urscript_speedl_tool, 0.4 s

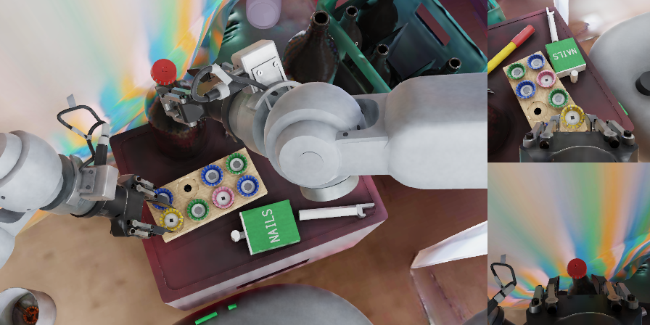R -90 745 321, -53 69 49, 79 21 57, 50. L -120 962 178, 51 86 -3, -7 0 -100, 36. Camera 1389, 0 96 27, 100 0 0

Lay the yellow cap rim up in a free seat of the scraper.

speedl(in_tool([0.013, 0.009, 0.077, 0.04, -0.06, 0.02]), a=5) # right
rq_move(122) # right
speedl(in_tool([-0.022, 0.000, 0.041, -0.04, -0.03, -0.02]), a=5) # left
rq_move(255) # left
